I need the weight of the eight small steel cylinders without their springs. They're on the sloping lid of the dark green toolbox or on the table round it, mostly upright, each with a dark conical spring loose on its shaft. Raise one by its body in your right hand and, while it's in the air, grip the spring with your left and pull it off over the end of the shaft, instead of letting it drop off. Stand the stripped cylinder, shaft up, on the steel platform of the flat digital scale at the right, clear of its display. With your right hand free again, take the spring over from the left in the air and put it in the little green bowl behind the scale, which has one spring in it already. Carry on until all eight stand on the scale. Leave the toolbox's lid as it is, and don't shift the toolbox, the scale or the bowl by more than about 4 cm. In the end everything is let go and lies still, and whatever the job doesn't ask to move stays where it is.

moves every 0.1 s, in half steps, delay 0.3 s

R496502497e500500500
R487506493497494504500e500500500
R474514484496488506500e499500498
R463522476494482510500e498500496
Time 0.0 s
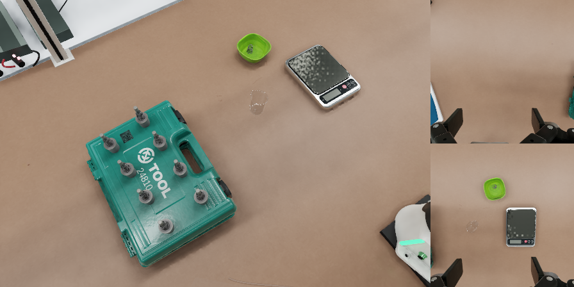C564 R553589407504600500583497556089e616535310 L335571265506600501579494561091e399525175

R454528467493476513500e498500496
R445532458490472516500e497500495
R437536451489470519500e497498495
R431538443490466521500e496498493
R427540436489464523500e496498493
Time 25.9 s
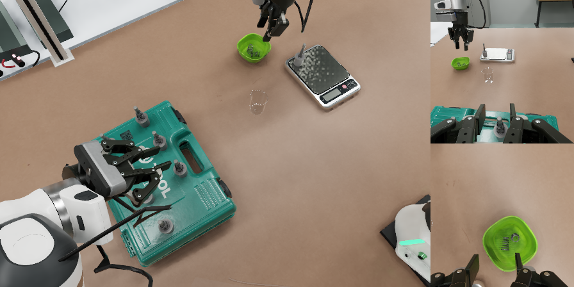C564 R534672423477597495479500598052e597554335 L474640312571547552559500419036e364571210

R493500490499498503500e502498499
R470502464494494510500e504496495
R440502430488490520500e508490494
R416500397485488528500e511486490
R403494372483486533500e514482484
R397484350483484538500e516478478
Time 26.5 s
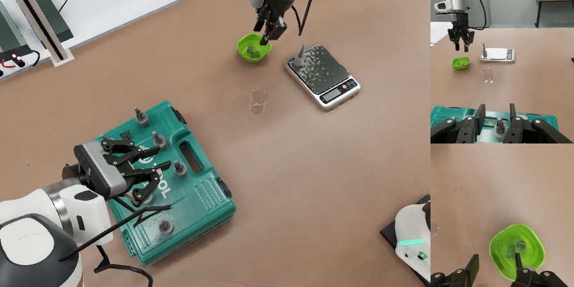C564 R527673415471595489474503596052e598552333 L474640312571547552559500419036e364571210

R397476337482482540500e518478478
R407468330484484539500e519476475
R422466329485486537500e519476470
R440466333489488532500e517474467
R458470342491488527500e517476467
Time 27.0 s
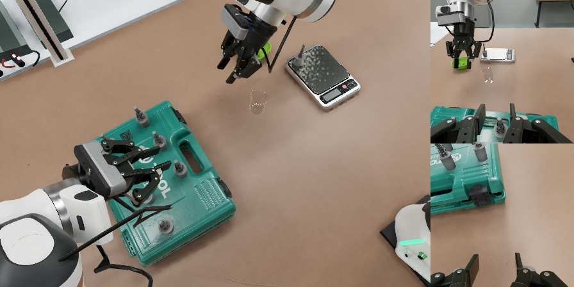C564 R500667374445577467457507590052e601547328 L474640312571547552559500419036e364571210

R474478356493492522500e515478468
R485486378496494518500e512482471
R496492403498496514500e510486475
R500496430500496509500e508490480
R502496463e505494488
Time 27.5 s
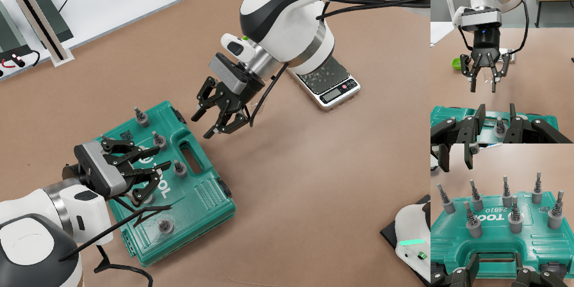C564 R489661336434560455447504584052e604542321 L474640312571547552559500419036e364571210

R501498488e503498496
hold
hold
hold
hold
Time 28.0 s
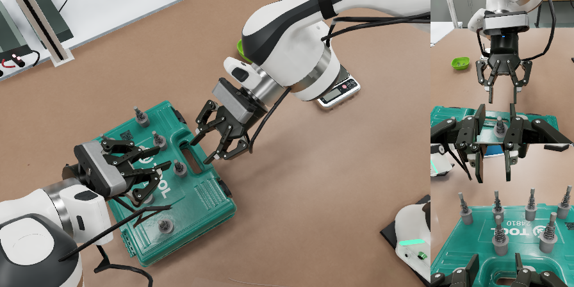C564 R489660323432557454444501583052e605540318 L474640312571547552559500419036e364571210

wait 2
R482514491
R465528480
R455540473
R458538479
R471526488
R479520490
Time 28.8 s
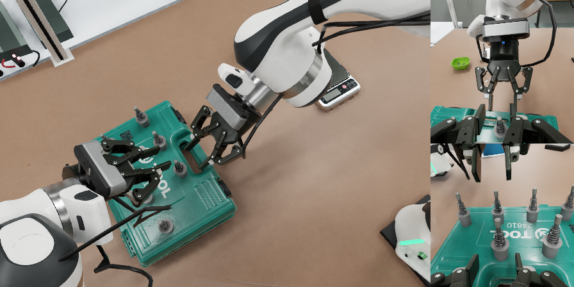C564 R484665319432556453444501583052e603543321 L474640312571547552559500419036e364571210

R488512495500500500460
R489510496500500500460
R496508500500500500460
R498506501500500500461
R498498501500500500471
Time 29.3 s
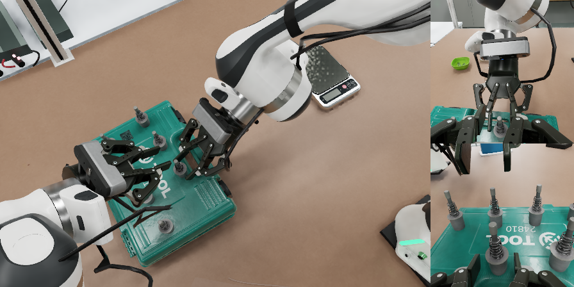C564 R479669316432556453444501583038e598548327 L474640312571547552559500419036e364571210

R498492501500500500474
R498480501500500500474
R500472500500500500474
R501458497496498506490
R503448496492496511490
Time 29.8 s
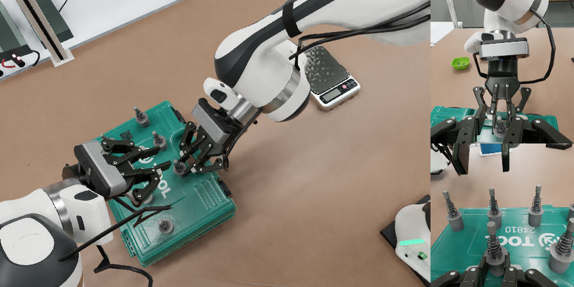C564 R478668316431556453444501583026e598548327 L474640312571547552559500419036e364571210

R503448501491496513490
R503456501492496511490
R500478496496498505490
R499494498
R501502497
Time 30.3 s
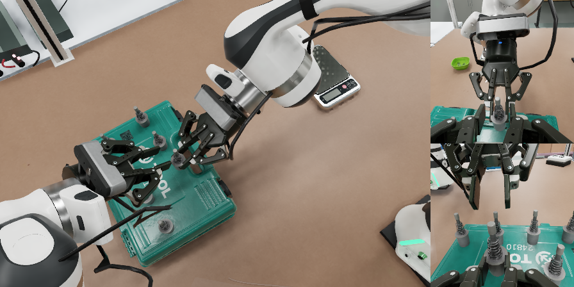C564 R478655316428547449442500581026e603544323 L474640312571547552559500419036e364571210

hold
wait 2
L511510508
L521518514504500498500
L529522521
L526522520504500498500
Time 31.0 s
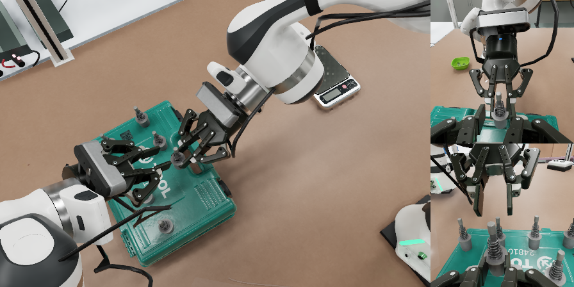C564 R478654316428547448442500581026e603543322 L474640312572547552559500419036e365573211

L519510515
L513504512
L508504507500498500464
L505504506500498500464
L504502503502500499467
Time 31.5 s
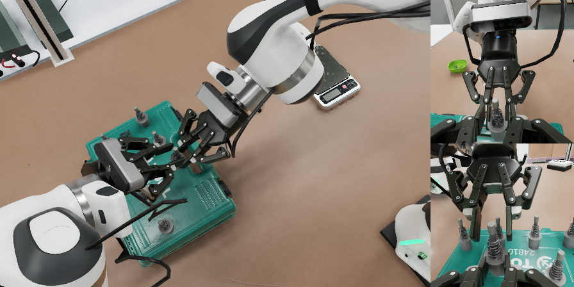C564 R478654316428547448442501581025e603543322 L480645316573545552558500419036e367580216

L501500502502500499477
L498496501500500500485e503484496
L500492500501500502486e506474495
L499476498501500502486
L501466497
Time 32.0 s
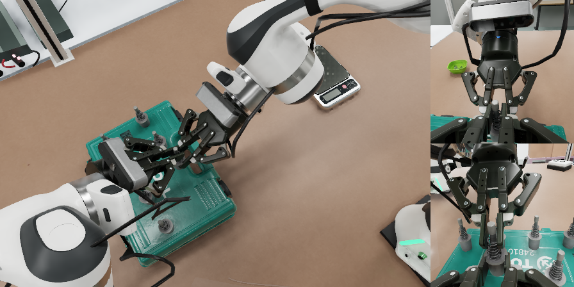C564 R478654316428547448442501581025e603543322 L481645317573544553559500419015e368580217

L499450498
L498442496
L498444496
L497454495
L498480496
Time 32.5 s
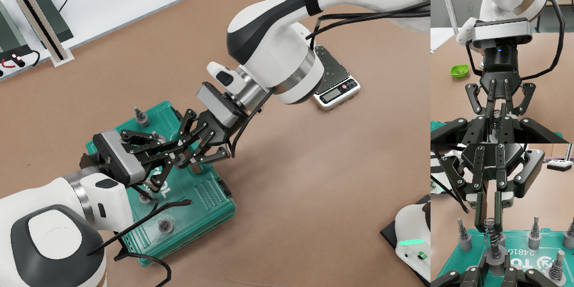C564 R478654316428547448442501581026e603543322 L481635317572544553559501419014e369571214

L499496498
L501504497
hold
hold
hold
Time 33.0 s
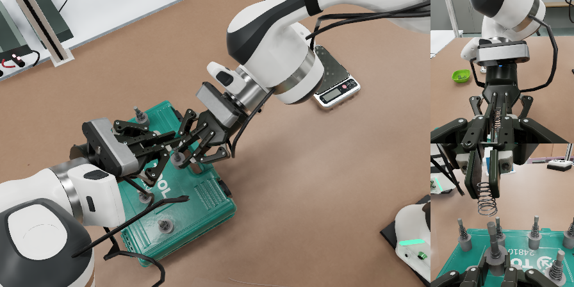C564 R478654316428547448442501581025e604543322 L481629317572544553559501419014e371563210

R505502513e503502505
R516506546500506500490e513502512
R536512594500514500490e526502520
R560516631500520500490e539502527
R582520653501524502490e549504531
R604522665501528502490e560504530
R626524667498532501490e568504528
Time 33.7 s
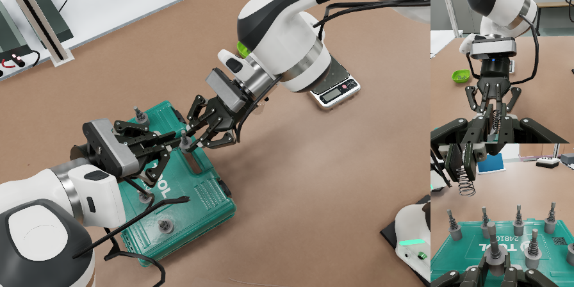C564 R484656330425548455449501586025e607543324 L481629317572544553559501419014e371563211

R646524664498532501490e574504523
R659524650501532502490e578504516
R668524632501532502490e578504507
R667522608500532500490e574504500
R657518584500528500490e569502494
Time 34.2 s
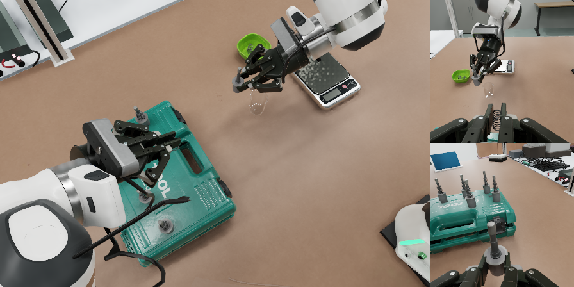C564 R521663379414548482480500598025e625544330 L481629317572544553559501419014e371563211

R642514563501526502490e560502490
R617512544499520503490e549502491
R586510528501514502490e537502493
R546506515500508500490e521502496
R513502503e508500498
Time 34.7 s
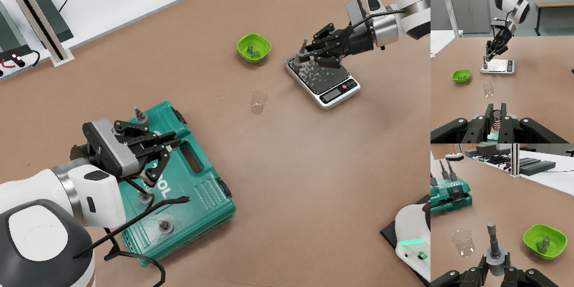C564 R563668401412547507508501600025e641544329 L481629317572544553559501419014e371563211

R496500497
hold
hold
hold
hold
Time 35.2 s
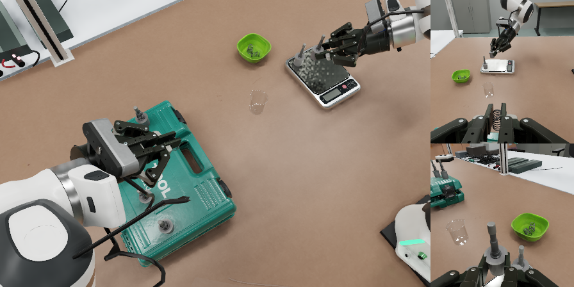C564 R568668403412547510511501599025e645545329 L481629317572544553559501419014e371563211

hold
R500520500 L509504509
R500542500 L520506517
R499560503 L533512530
R500560504 L539514536
R500550504 L540516538498502501490
R499544503 L540514538e550500524
R499532503 L538512539
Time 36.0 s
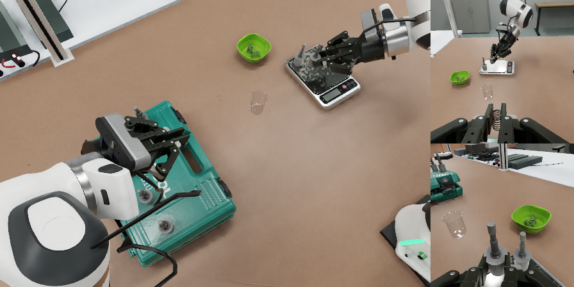C564 R568679403412547510512501599025e650550335 L487631321572545553559501419014e377564215

R499524503 L539512536
R501516502500498500514 L539518536
R501512502500498500509e513516509 L537514537
R500508500500500500509e516512505 L538514539
L540514538
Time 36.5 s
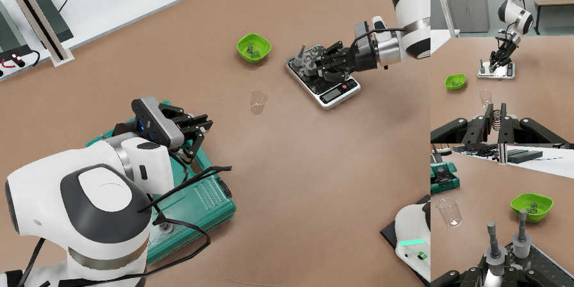C564 R568686403412547510511501599026e654557341 L496634329572545552558501419014e388565221

R502490499 L540514538498502501490
R504478498 L539512536
R510452497 L537510537
R513434495 L537516537
R509456495 L522512525
